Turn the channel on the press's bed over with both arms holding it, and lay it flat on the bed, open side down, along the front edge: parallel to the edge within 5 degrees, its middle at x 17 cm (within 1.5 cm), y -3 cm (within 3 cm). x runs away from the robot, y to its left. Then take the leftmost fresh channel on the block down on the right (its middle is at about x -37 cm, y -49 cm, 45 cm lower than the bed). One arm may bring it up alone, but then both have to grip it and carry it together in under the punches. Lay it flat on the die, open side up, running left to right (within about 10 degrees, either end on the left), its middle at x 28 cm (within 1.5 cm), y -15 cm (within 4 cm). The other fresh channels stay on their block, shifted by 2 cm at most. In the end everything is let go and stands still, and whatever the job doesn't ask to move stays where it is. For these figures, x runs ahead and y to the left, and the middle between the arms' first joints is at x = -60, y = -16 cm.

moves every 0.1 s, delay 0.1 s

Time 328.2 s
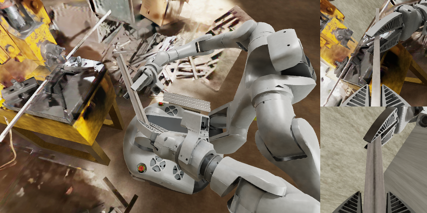C555 R478616341479454414559424526037e570658451 L488622316434542562570565530016e616618232

R499525497512488480490 L516529504510488477490
R500525497513489480490 L516528505510489478490
R501524498515490481490 L517527506511490479490
R503524499515490481490 L517526508513491479490
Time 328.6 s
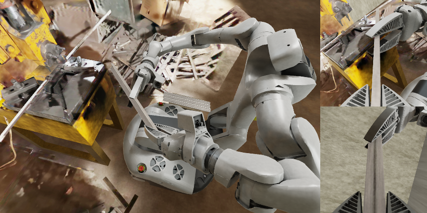C555 R477627340484475405528406520037e562650455 L494632318439553559579534551016e615613230

R505524501515491482490 L517525509514493479490
R505524501516492482490 L517525508514493479490e505481500
R507524502517493482490 L518524508516494479490e507484502
R508523503518493483490 L518524509517494479490
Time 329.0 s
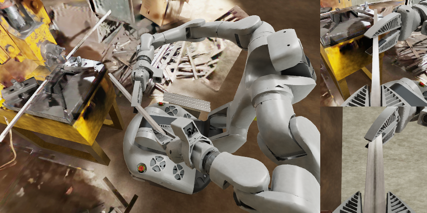C555 R480639339492500400496400500036e554640457 L501642322449557564577499563016e615608230

R508521505518495484490 L517522510518495480490
R509520506518496484490 L517522510518497481490
R511521507518497484490 L517520510518498481490
R511520507519498484490 L517520508518498481490
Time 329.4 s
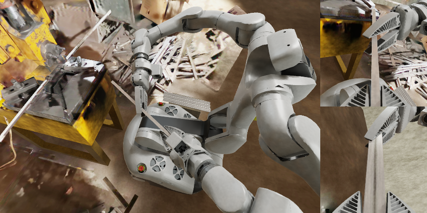C555 R485651341504526403469408474036e549626460 L508652326461553575568461562016e616607230

R513521507519500483490 L517521507518500480490e492517498
R514522508518501483490 L517521507518501481490e488519497
R515523509518502483490e497484502 L517521507517502482490
R516523510518503483490 L517521506517503481490
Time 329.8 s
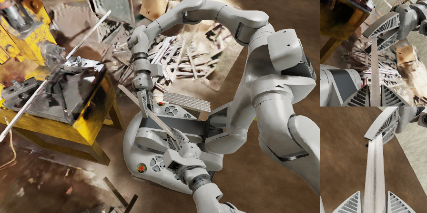C555 R492662345514548413447430452036e547615462 L515661330474540588552429547016e612612229

R518524511517505482490 L517521506516505480490
R519524512517506481490 L518521506516506480490
R520523512516506482490 L517520505515507481490
R520521511515507483490 L516519504514507482490
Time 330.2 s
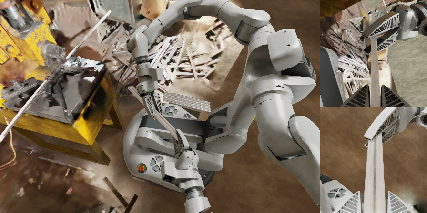C555 R500673350525562426428460443036e546610462 L522669333489522597530408524016e600617226

R518519511513507485490 L513517504511507484490
R515516510511506486490 L511514503509507486490e455501497
R512513508508505489490 L509512503507507489490e459499499
R510511507507505491490 L507511502505506491490
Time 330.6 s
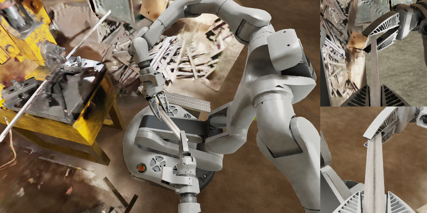C555 R508681354533568434417487445036e546606462 L528676334502506600509401505016e585620224

R507508505505504493490e498490499 L504507501503504494490
R505506504503503495490e498490499 L502505501502503496490
R500502502 L500502500501502498523
L499500499500501500523
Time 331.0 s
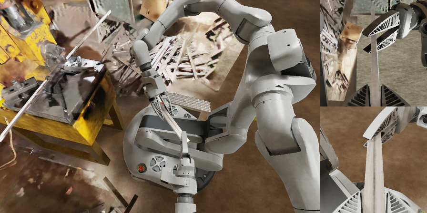C555 R512685356537568437414499449036e545604462 L530679335507500600500400500018e576622225

R496501499501503501490 L494501497500497500519
R494502499501506501490 L487502495500494500500
R489504499500512500490 L472503491500488500500
R484505498500517500490 L461504489500483500500
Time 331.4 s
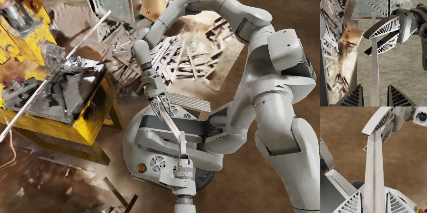C555 R510685356532569435411498455036e547603463 L526679334501500600501400500037e577623225

R480506499500521500490e519495516 L453506488500479499500
R478506500500523500490 L447506487501476499500
R477506501501524500490 L444506489501476500500
R477506500501524500490 L444505492501476500500
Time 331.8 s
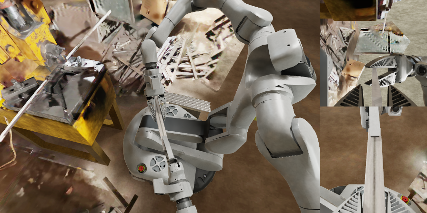C555 R501688355510568428401498484036e554602469 L505682329471501596500400501037e587628226

R479506501500523500490 L446503497501477501500
R480507502500522500490e517510509 L447502499501477501500
R484506502501518499490e513511507 L454499500501481501500
R488506501500515499490 L462498500501484501500
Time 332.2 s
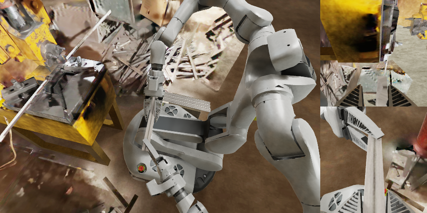C555 R491690355486569429401498517036e561603473 L484686328443501582500400501037e596636231

R492505501500511500490 L473497501501488501500
R495502500500507500490 L481496500501492501500
R497500500500503500490 L490497500501496500490
L496498501500499500490
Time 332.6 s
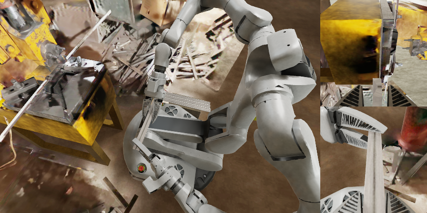C555 R488691356477569431405499531036e563605474 L474686328431501572500400501035e600643235

L499498501500500500468
L500497501501500500474
L500497501501500500486
L500498501500500500487
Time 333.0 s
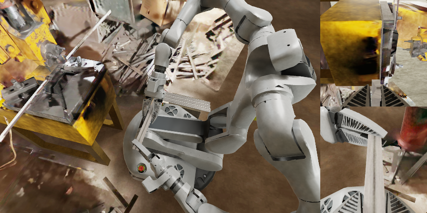C555 R488691356477569431405499531036e563605474 L474686328431501572500400501015e600643236

L500498501500500500487
hold
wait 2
R500500499500500500523
R501500500500500500523
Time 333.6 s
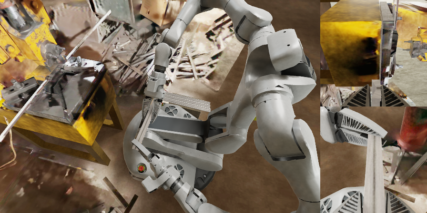C555 R487691356476569431405499531036e563605474 L473686328430501572500400501015e600643236

R501490501500500500521
R501481502500500500505
R502469509
R504463515
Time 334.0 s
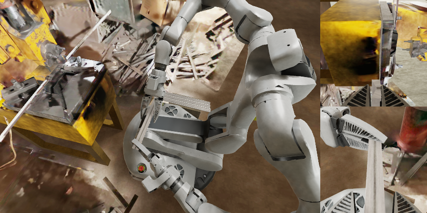C555 R488686356476569431405499531057e565603475 L473686329431501572500400501015e600643236

R508472526 L493502501
R513484534 L485504503
R517501539501501500489e544515511 L470501504
R519511539501501500489e546520508 L458496504
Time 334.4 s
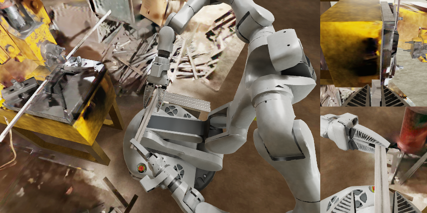C555 R492677366476568431405498531054e576601479 L470687330431501572499400501015e596645236

R523532538502507492483 L446485503
R524545536504511487489 L438477502500499502490
R523550533506514484484 L436469501
R522550531507516483489 L436465499500498502490
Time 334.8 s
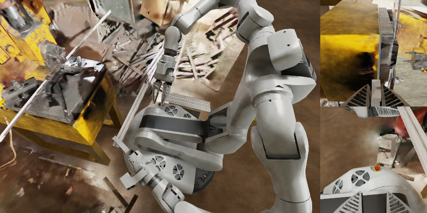C555 R501689382477574437409507541030e588607481 L449682331430501571499400500015e581650237

R523550531508516482500 L436462498
R523550531509516482500 L436462497
R523549532510517484500 L436461496499498502490
R525548533510517484500e493508499 L436461496499498502490e451498513
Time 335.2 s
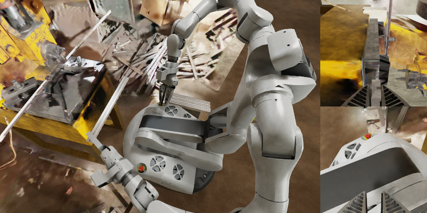C555 R508709394482585451425521563021e587608480 L424669331429501570499400500015e562650240

R526546534510518485500 L434464495500498502490e448496517
R525545534511519486500 L432466496501498502490
R526543534511519486500 L435475496
R527542535511519487500 L438482496500498502490
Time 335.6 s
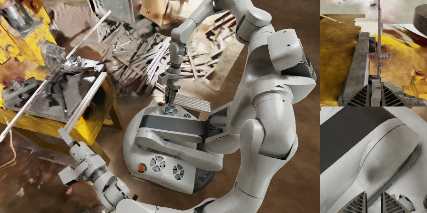C555 R518727409489594468451523584021e585612480 L399660330428501569499400501015e541648246

R527540536511521489500 L452496498
R526538536511522491500 L464505500
R526536537510522492500 L480511500
R527535538509523493500 L490509499
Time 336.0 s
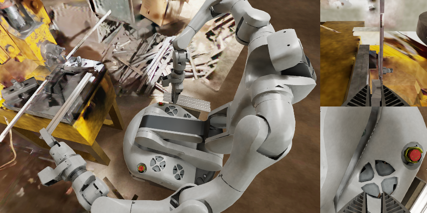C555 R528742424496599485482514597021e586615479 L383662330427501568500400501015e526643255

R528535539509524495500 L496505499
R529534539508524496500 L498502500
R526533534506521497500
R523532530505518498500
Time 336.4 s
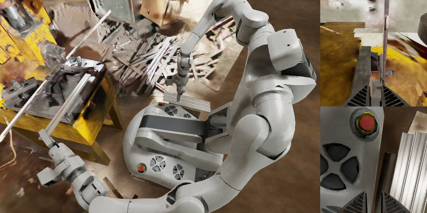C555 R538755439500600498515502599021e592619479 L381664330427500568500400500015e523643256

R516527518503512499500
R511522509501506499500
R507513503
R505505501
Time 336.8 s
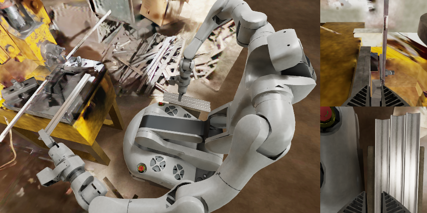C555 R543764446500600501529499596021e595621479 L381664330427500568500400501015e523643257

R503502500
R502502500
R502502500
R502502500
R502501500
hold
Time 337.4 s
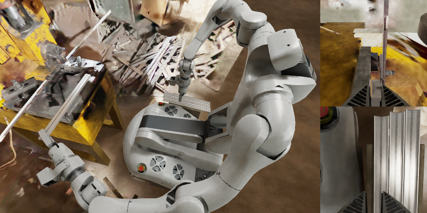C555 R544765446501600501529499596021e595621479 L381664330427500568500400501015e523643257

hold
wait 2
R504501499 L500503499500499500490
R508502497 L500505499
R516506494 L500506499
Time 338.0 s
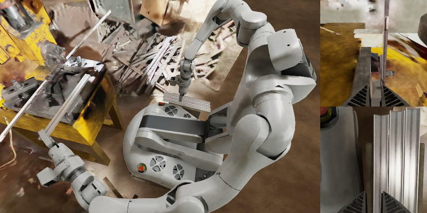C555 R545766446501600501529499596021e595622479 L381665330426500567500400501015e523643257

R522510493 L500505499500499500490
R523517493 L500504499500499500533
R520521493 L501502499500499500533
R514521495 L500501499500500499525
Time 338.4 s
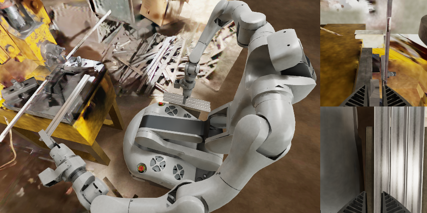C555 R552771443501600501530499596021e598623478 L381666330426500567501400500031e523644257

R509520497 L500502500
R505515499e487503499 L504501497
R503512499e487502499 L509501494
R493507500 L515502487
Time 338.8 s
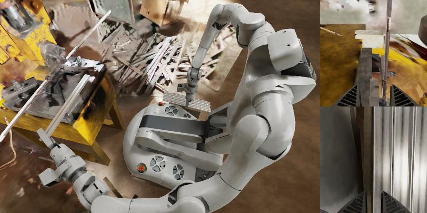C555 R557778442502600501529498596021e595625478 L382665329426500567500400500045e525644256

R495506500 L520503482
R499504499500501500494 L521505481
R499501499500501500494 L520506483
R498499499500501500491 L516505488
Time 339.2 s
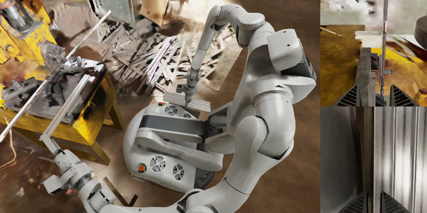C555 R556781442501600501529498596017e593626478 L389665323426499567501400500045e531645250

R498499500500501500494 L511505492
R497498500500501500490 L505503495
R497497500500500500493e495496501 L502501497
R498497500e495496501
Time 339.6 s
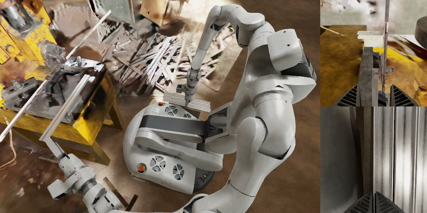C555 R556780442501600501530498596001e593626478 L392666320426500567500400500045e535645248

R497498499
R498499499
hold
hold
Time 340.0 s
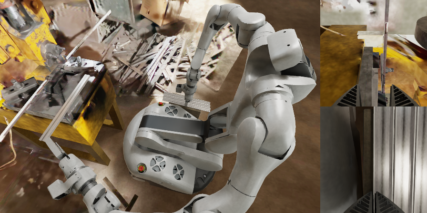C555 R556780442501600502529498596002e592625478 L393666320426500567500400500045e536645247

hold
R501493499 L505501499
R500486499 L510501498
R499474502 L521506500500501501500
R498464503 L529510501
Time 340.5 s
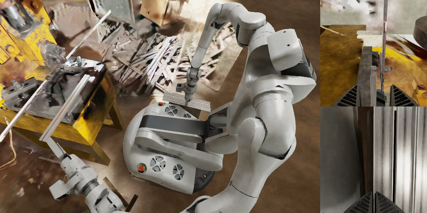C555 R556776441501600501530499596002e594623478 L395665319426499567501400500045e539646246

R482456505500494501499 L537517507499499501500
R466452507500488501499 L543521513499498501500
R454457508501482501499 L545527519499498501500
R447463506501480502499 L544527521499498502500
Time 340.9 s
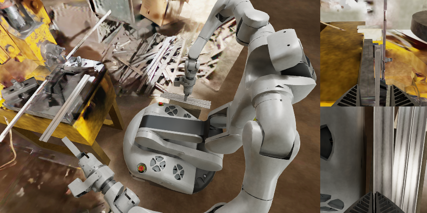C555 R549759442502600500518499598002e596617479 L410670323425498566504400501045e552650242

R448468505501479501499 L542524524
R450469504501478501499e455481497 L540522525500498501500
R450469503501477501499 L538520527501498502500e533521512
R449469504501477501499 L538520529501498502500e531520514
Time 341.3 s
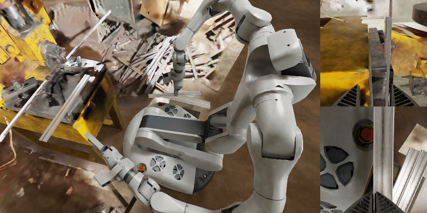C555 R530747443501600500489500599002e581610479 L426678332423496564507400502045e566656243

R451468502501477501499 L537518530
R454468502502477501499 L536515530
R456466500502477500499e468488487 L535513531
R457464499501478500499e471486486 L534512532
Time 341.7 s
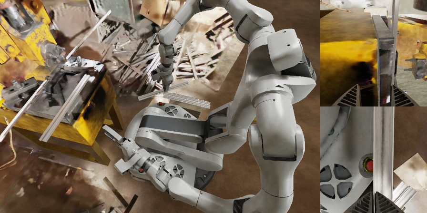C555 R510734442500600501457500590002e566603475 L441685345422495563508400502045e577663248

R463464498501479500499 L533510533
R462460497501478501499 L532509534e524513519
R460455493501478501499 L531507535501499499500e523512520
R462453492501479501499 L530506536501500497500
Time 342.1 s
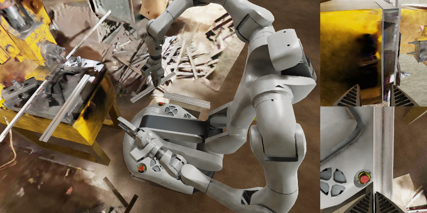C555 R495719440501600500431500572002e556595470 L455689359423495563508400502045e585667254

R466453491501481502499 L528503537501501497500
R469452491501482502499 L527501538501501497500
R475458492501485502499 L522500537500501497500
R480464493501488502499 L517498534500501497500
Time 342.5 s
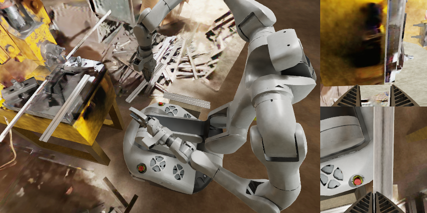C555 R484701435500600500414500551002e550583464 L467691375423498564503400501045e591671261

R487474496501492501499 L508496529
R490481497501494501499e499495498 L502495526501500499500e501509521
R494490500501497501499e500501501 L496495518e498508517
R497497500 L494498513
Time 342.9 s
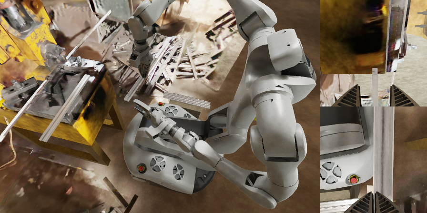C555 R479691433499600501409499541002e549578462 L470690386424500565500400500045e592674268

R499500502 L496499508
R498499501 L499500504
R498499501 L501500502
R497499502 L501500502
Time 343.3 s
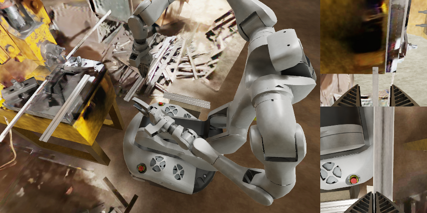C555 R480691433500600501409499541002e549578462 L469690388424500565500400500045e591675270

R498500501 L501500503
L501501503
hold
hold
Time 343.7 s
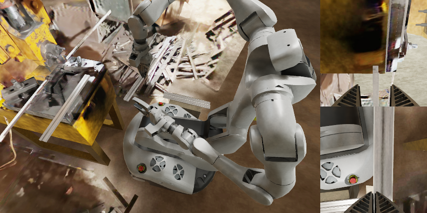C555 R479691433499600501409499541002e549578462 L469690389424500565500400500045e591675271

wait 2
L496500503500501500495
L492500507500501500495
L485499512
L479499517
L478498517
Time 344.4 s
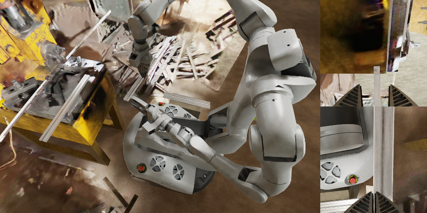C555 R479691433499600502409499541002e549578462 L465690392424500565500400501040e587677273

L479498516
L485498512
L490498508
L495499504500499500487
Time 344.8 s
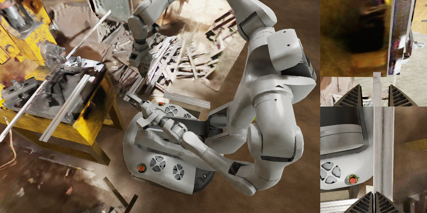C555 R479691433499600502409499541002e549578462 L458690398424500565500400500040e580679279

L498500501500499500487
L498500499500500500469
L498500498500500500474
L498500498500500500488
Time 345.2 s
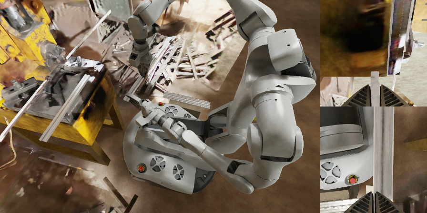C555 R479691433499600502409499541002e549578462 L457690399424500565501400500013e580679280

L499501498500500499488
L499501498500499499488
hold
hold
